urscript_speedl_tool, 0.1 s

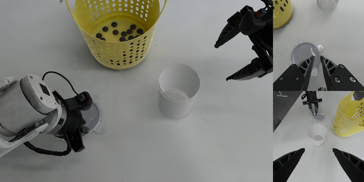R 197 623 362, -57 82 -12, -20 0 98, 82. L -131 768 264, 30 94 16, 47 0 -88, 18. Camera 809, 0 91 42, 100 0 0

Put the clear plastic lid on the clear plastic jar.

speedl(in_tool([0.000, 0.000, 0.000, 0.00, 0.00, 0.00]), a=5) # right
rq_move(0) # right
speedl(in_tool([-0.004, 0.006, 0.020, 0.00, 0.00, 0.00]), a=5) # left
rq_move(199) # left
